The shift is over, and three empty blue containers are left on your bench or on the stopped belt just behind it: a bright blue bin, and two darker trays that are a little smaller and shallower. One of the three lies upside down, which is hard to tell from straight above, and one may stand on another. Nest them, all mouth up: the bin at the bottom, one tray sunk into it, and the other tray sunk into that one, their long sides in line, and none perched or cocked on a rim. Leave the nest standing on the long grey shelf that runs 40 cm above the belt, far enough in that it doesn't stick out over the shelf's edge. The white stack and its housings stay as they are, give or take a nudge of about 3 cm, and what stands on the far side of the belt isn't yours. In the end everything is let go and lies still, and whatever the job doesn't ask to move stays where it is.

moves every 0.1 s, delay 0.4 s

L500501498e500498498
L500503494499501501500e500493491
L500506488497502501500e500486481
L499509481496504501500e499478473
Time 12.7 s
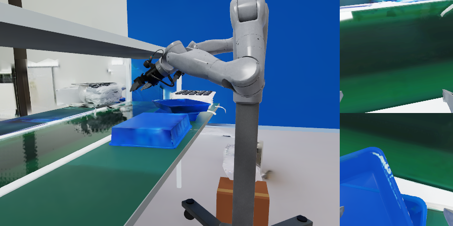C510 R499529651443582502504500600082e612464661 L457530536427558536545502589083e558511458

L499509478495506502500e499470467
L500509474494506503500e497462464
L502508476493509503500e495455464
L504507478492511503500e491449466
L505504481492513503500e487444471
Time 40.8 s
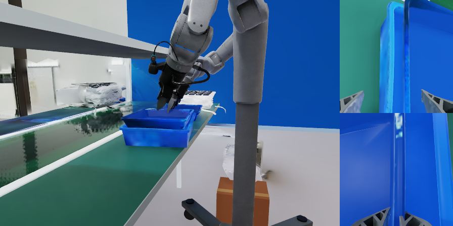C510 R493556545456583465517546587005e562495635 L487535454465580549513453587048e532415452

R501502499
R501502499
hold
hold
hold
R500499498500500500514 L498500512500501499500
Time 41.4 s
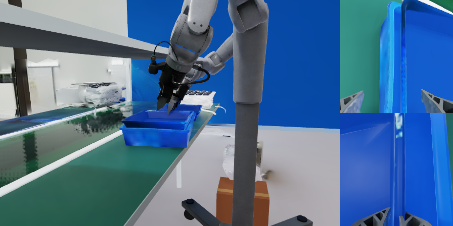C510 R493558545457583465518546587005e562496635 L487535454465580549513453587048e532414452

R500498497500500500513 L495501524499501497500
R500498497501500500517 L493500534500502495500
R500499497501500500509 L493500537500503495500
R500499497500500500505 L493500536499503496500
R500492504 L495500537499502496500
R501484508 L495501538500502496500
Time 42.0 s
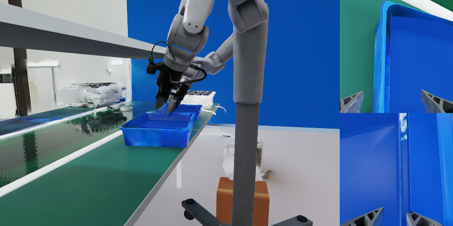C510 R493557544456583465517546587021e562496634 L486535461469582548512454588048e531413455

R501480511 L496501539500503495500
R500488508 L498500523500502497500
R500486511 L498500524500502498500e499498503
R503481515 L499501531499501497500
R501476518 L497499540500502497500
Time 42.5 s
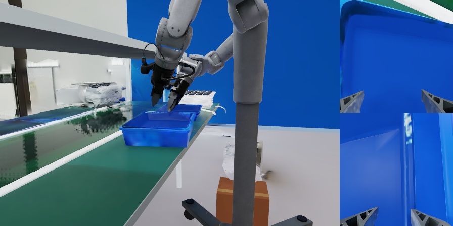C510 R493552545456583465518546587026e562494636 L482535479476585547511455588048e528409460

R501486513 L499500525500502498500
R505490520502501502507 L501501524500502498500
R511490529501502503507 L501502530
R511489537501503503505 L501500538500503498500
R508495527 L502500525500502498500
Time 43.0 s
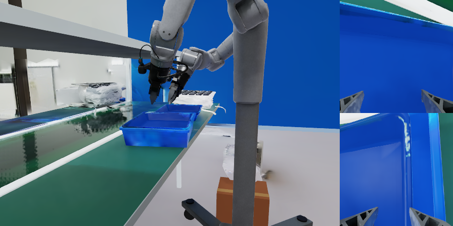C510 R494543550456582464517547587026e565490641 L480535492480587546512455589048e526408464

R509496526501502502509 L503501524
R513494530501501504509 L504503530499501499500
R514495538501502504505 L504502537499503499500
R511498529 L504501526e497504499
R511498529502502502509 L506502526e498506495
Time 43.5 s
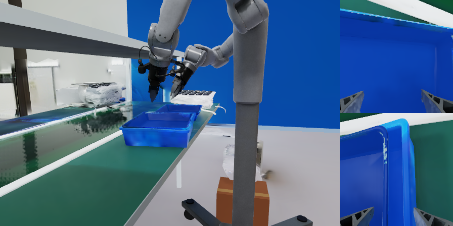C510 R498538561450580465516548586036e574485650 L480535505483588545511456589048e523408468

R513495532501502503509 L506502534
R515495538501503503505 L508502539500501500500
R509498526502502501500 L507502523
R509499523502502501500 L509503523e495510494
R511496525500502503500 L510505530499501501500e492514492
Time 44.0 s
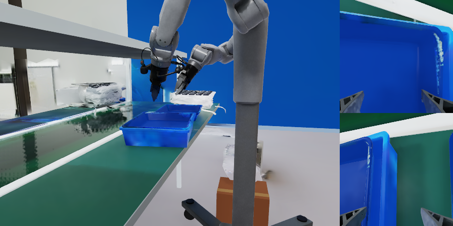C510 R504534575444576466515549586048e589478657 L481536521484588544512457590048e521409470

R513497532501503502500 L513504539
R508500523 L510503524
R507499519502501501500 L511505522500501501500e492513497
R509497519501501502500 L513507528499500503500e488519498
R511498525501502502500 L519507537501501502500
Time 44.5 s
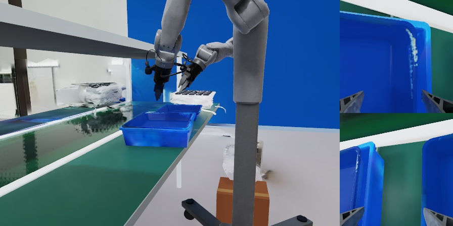C510 R509531587439572468514550585049e603469661 L485537535482589543514459590048e517413472

R507500517 L513505523
R506501516 L515507520500501501500e489518500
R507499515500501501500 L516509526499500503500e485525503
R508498518 L523510534500500502500
R506501513 L516506521
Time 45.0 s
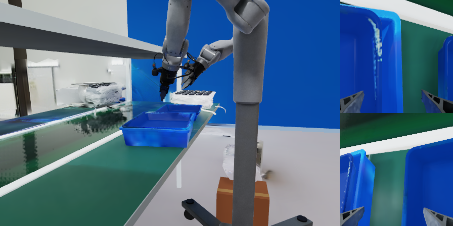C510 R512529596436570469513550586049e613461661 L490540547479588542516460590048e511419475

R505501510501502500500 L518508519500502501500e489522506
R505500510 L519510523500500504500e485529512
R505501511 L525512527501500503500
R504502508 L520509519
R503502506501501500500 L516507515499501501500
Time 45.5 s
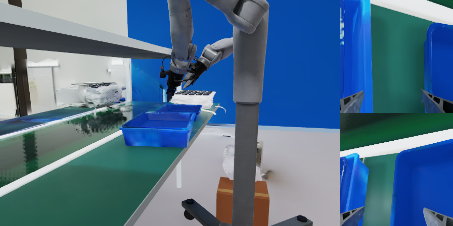C510 R514527601434568470513551585049e619456660 L496543558473588540518464592048e505428481

R502501505 L512506514e493518514
R502502504 L513506514500501502500e494519511
R502502503 L510506511
R502502503 L510505509
R502502503 L506503507500500501500
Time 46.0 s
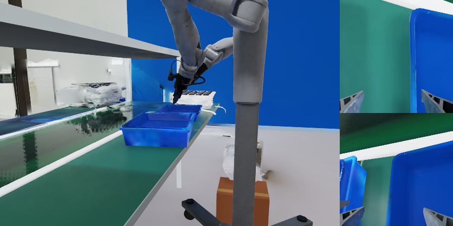C510 R516527603433568470513550585049e621454660 L504547567469586539519465592048e500436490

R502502503 L505502506
R502502503 L505503506
R502501502 L504502505500500501500
R501501502 L504502504
L505502505
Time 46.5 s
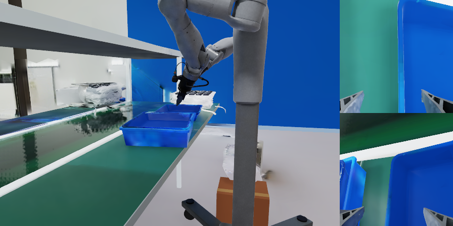C510 R516527604433568470513550585049e622453660 L507549571466585540520465592048e499441495

L503502504
L502501502
hold
hold
hold
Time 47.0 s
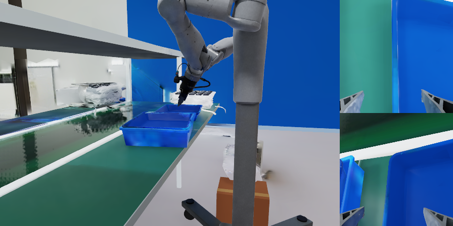C510 R516527604433568471514550585049e622453660 L509550573465585539520466592048e498443499

L497510506
L493520511
L492524512
L493522510
L495514506
L496512505500500500491
L496512505500500500491
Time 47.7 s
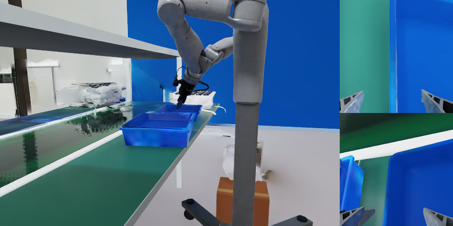C510 R516527604433568471514550585049e622453660 L507556577465585539520466592048e498447502

L497512505500500500495
L498507503e501501509
L498505502500500500491e501499508
L496505502500500501491
L497506502500500501494
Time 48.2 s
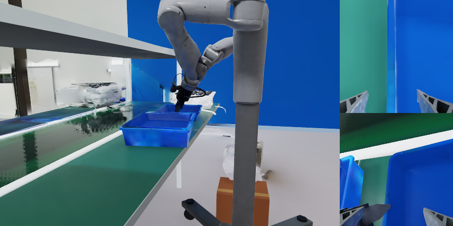C510 R516527604433568471514550585049e622453660 L504563580465585539519466592040e498452505

L498507502
L498506503
L498506502
L499504501500501500470
L499502499500501500470
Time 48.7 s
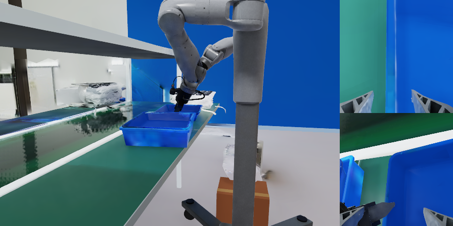C510 R516527604433568471514550585049e622453660 L503566581465585539519466592031e498453508

L500501499500500500484
L500500500500500500495
L500500500500500500495
L500500500500500500495
L500500500
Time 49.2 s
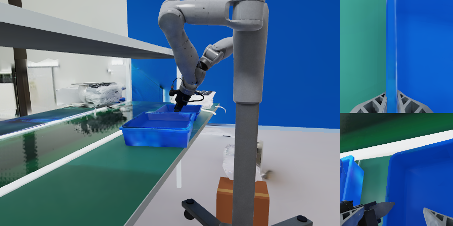C510 R516527604433568471514550585049e622453660 L503567582465585539520466592007e498453510

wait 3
L500487500504499499495
L500475500507498499495
L497468496508497499495
L495465494509498499496
L491467487507499500496
L489472478504499500496
L490478477e506486462
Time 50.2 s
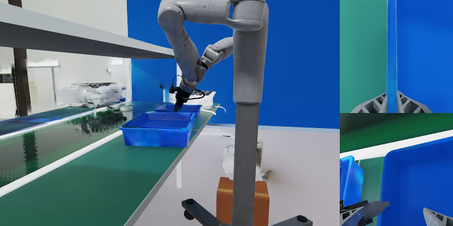C510 R516527604433568471514550585049e622453660 L503560580466583544517460590006e498450503

R499497497500500500525 L489481477e508488462
R497494494500500500525 L489483472
R496490490500500501513 L487484469502498501496
R497493493 L491489482
R496494493 L492492481
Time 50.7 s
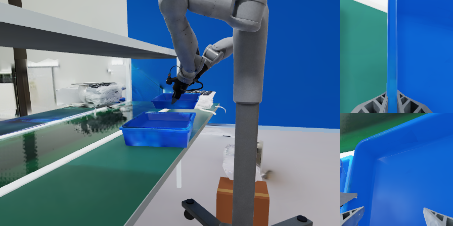C510 R516527605433569471515550585060e622453660 L499548570466581548515454588006e500442486

R495493492 L492492473
R494491489 L489493466
R496493492 L492494479
R495496490 L492495479
R494498487 L492495473
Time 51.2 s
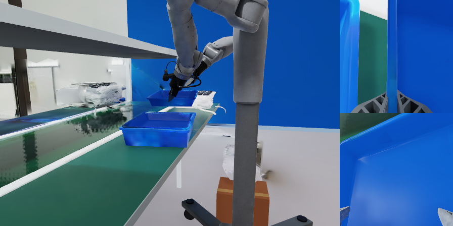C510 R515524601433569472515550585073e620455660 L495544556466580548515454587006e505436471

R493498483 L490497466501498500496
R495498487 L493496479
R495498488 L492496479
R493499487 L492496473
R492499484 L489497465
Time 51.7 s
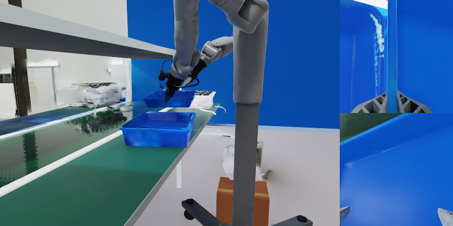C510 R512523597433569472515550586073e616458661 L491544542466581548514454587006e514433458

R494499489 L491496479e521503481
R495500489 L491496479501498502496e521502483
R493503488 L493496472
R493503485 L491497465
R495502489 L492497478
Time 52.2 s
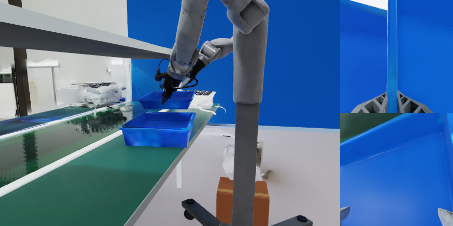C510 R510523591433568471514550585073e609464662 L488543528466581548513454588006e524431448

R495503489 L494498477
R494504488 L496497472500500500496
R494505485500499500500 L493498463
R496503489 L494498477
R496503490 L496499476
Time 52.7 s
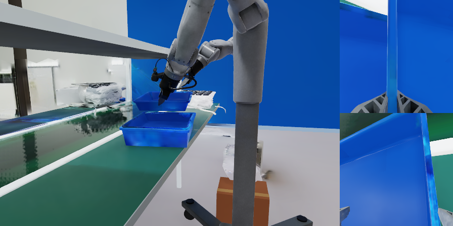C510 R507525586433568472514550586073e603469661 L485543515465580549513452587006e532428444

R494505489 L497498471501499501496
R494506485 L496499462
R496503489 L497499477
R496503489 L497499477
R494505489 L498498471
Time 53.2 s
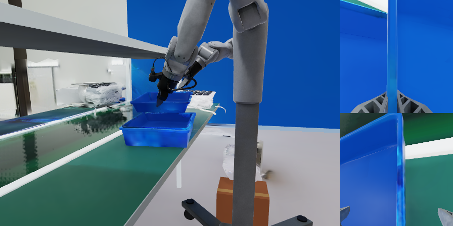C510 R504527581433568471514549586073e597473660 L483543500464580548512453587006e534422445

R494506486 L497499464
R496504490 L498499476
R497503492 L498499482
R497503493 L498499483
R497503493 L498499483
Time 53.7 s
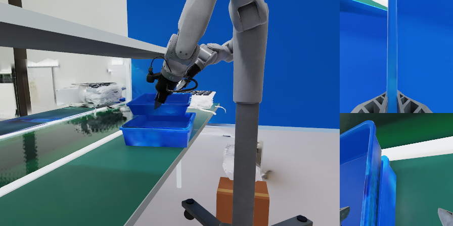C510 R501530576433568471514550586073e591478658 L482543484464580548511453588006e536419446

R497502494 L499499487
R498502495 L499499490
R498501496 L498499492
R499501497 L499500495501499500496
R499501497 L500500496
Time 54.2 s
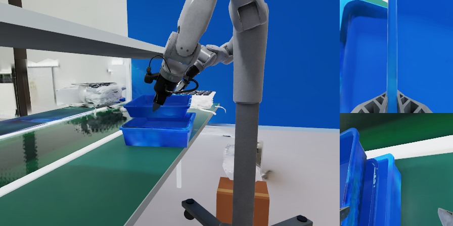C510 R500531573433568471514550586073e587481656 L482543476463580547511453588006e536419446

R499501497 L500499496
R499501497 L499499496
R498501498 L499499497
R499501499 L500500498
hold
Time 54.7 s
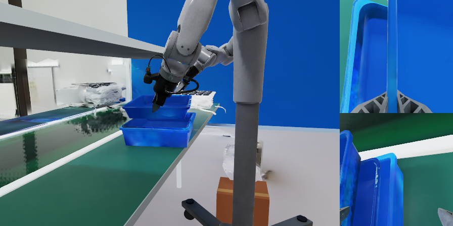C510 R499532571433568471514550586073e586482655 L481543472463580547510453588006e536419445

hold
L500499503
L500499502
hold
hold
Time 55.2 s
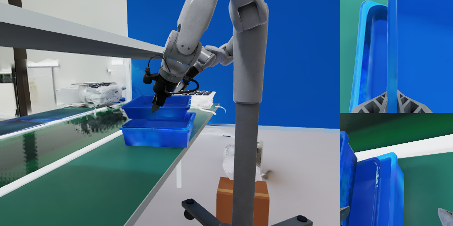C510 R499532571433568471514550586073e585483655 L481543470463580547510453588006e536420445

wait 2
L499508501498502500496
L499515502496503500496
L500512502497501500496
L500510502
L500510501499501499496
L500510500
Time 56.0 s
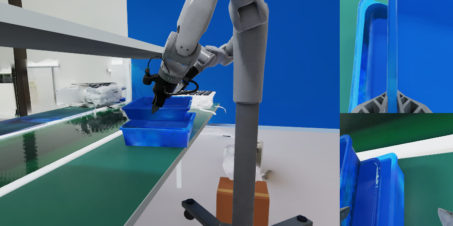C510 R499532571433568471514550586073e585483655 L481546471464581546513456589006e536421444

L498506500
L499506500
L499506500
L500507499
L500507500
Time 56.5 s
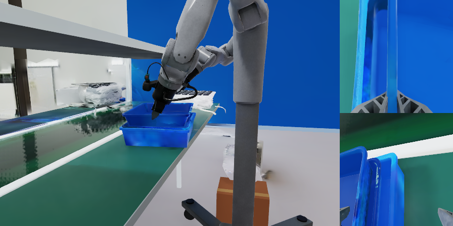C510 R499532571433568471514550586073e585483655 L481550471465582545513457589006e535425443

L500506499
L499503500
hold
hold
hold
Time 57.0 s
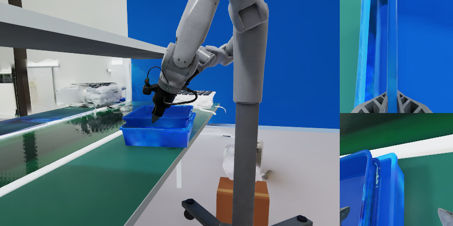C510 R499532571433568471514550586073e585483655 L481553471465582545513457589006e534428442

R498507494 L500500502500500500514
R497515489 L500499503500500500514
R498518485 L501498505500500500518
R498517484 L501497506499500500509
R497515484 L500487498499500500505
R497513485 L499477490
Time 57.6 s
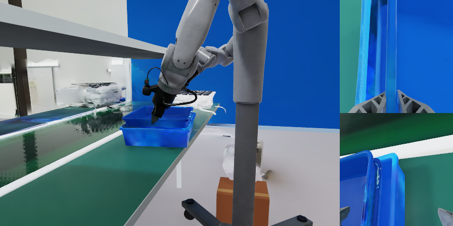C510 R498535569433568471514550586073e583485653 L481553472465582545513456589017e534427442

R498509488 L498472485
R499506491 L498474485
R499505494 L499479486
R499503497 L500489490
R499503498 L500497488502497505536
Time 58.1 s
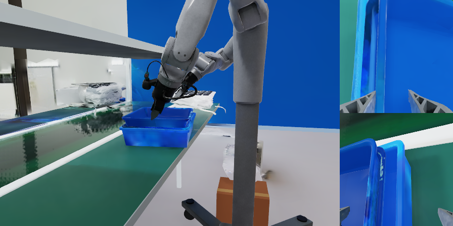C510 R497541562433568471514550586073e579490649 L481545470465582545513456589027e535422444

R499503498 L501500485504495509536
R499503498 L504503486503496506522
R499502499 L503505491503497504517
L502506493502497505514
L503507494502497504508
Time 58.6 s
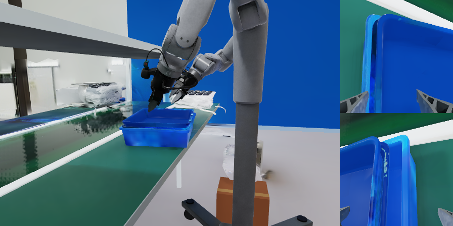C510 R496543559433568471513550586073e577492647 L480539465458578547514455588057e537418446

L502506496502497503500
L501506495502497503500
L502506495502498503500
L502506494501498503500
L502504496
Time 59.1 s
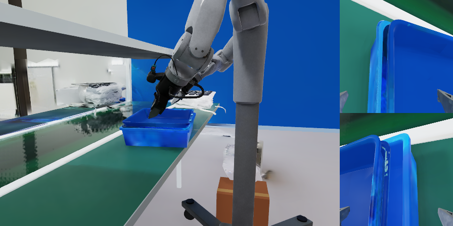C510 R496543559433568471514550586073e577492647 L480542462449572548514451586074e539422442

L502502498
L501501498
L501501498
L501501498
hold
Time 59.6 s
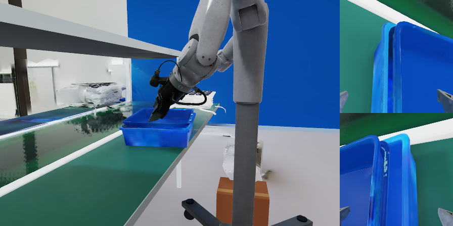C510 R496543559433568471514550586073e576493647 L480543461446568549514450586074e539426440

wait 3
R499509493500500500505 L501510504
R499519487500499500505 L501520509
R500523483499499500506 L503524513
R500521485 L502521511
R501514489 L502514507
R500511491 L501511506
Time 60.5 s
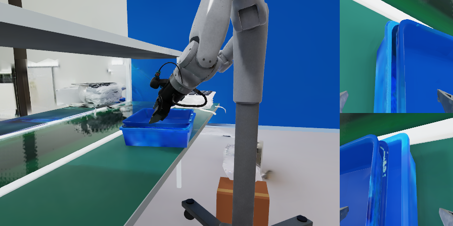C510 R495547557433568471513550586077e576494645 L481547462445569548513451586074e539428439

R499511492 L501511506
R500511492 L501510507
R500506495 L500506504
R500504496500500499496 L500505503501500500495
R499504496 L501505503500500500494
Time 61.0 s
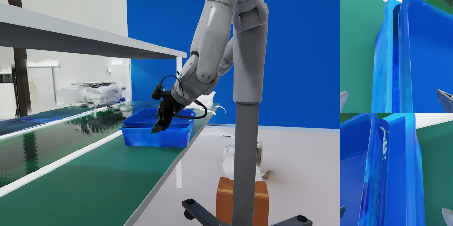C510 R495555552433568471513550586080e574499640 L482555466445568548513450586074e539435436

R500505496 L501506504
R500505497 L501505504
R500505497 L501505504
R500505496 L501505503
R500504496 L500504503
